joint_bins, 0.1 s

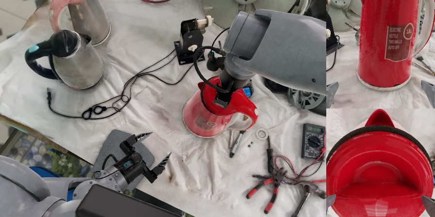R joints 31 -79 -57 -92 85 39 32, 414 -77 267, 1 -3 -100, 99 -13 1, 82. L joints 116 -38 -33 -117 -16 -13 37, 228 55 157, 83 -42 -35, -45 -89 0, 82. Camera 97 -5 942, 30 11 -95, 34 -94 0

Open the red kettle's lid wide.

127 128 128 128 128 128 128 255 128 128 128 128 128 128 128 255
